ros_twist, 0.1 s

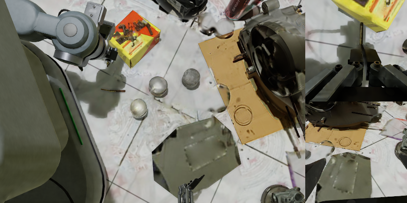R 299 -316 241, 78 23 -58, 26 -97 -4, 101. L 187 140 118, 15 9 -98, 75 -66 6, 3. Camera 193 -166 1018, 6 15 -99, 92 -40 0

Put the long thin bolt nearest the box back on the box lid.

right_twist: {linear: {x: 0.000, y: 0.000, z: 0.000}, angular: {x: 0.00, y: 0.00, z: 0.00}}
right_gripper: {position: 0.101}
left_twist: {linear: {x: 0.114, y: 0.027, z: 0.015}, angular: {x: 0.03, y: 0.05, z: -0.11}}
left_gripper: {position: 0.000}
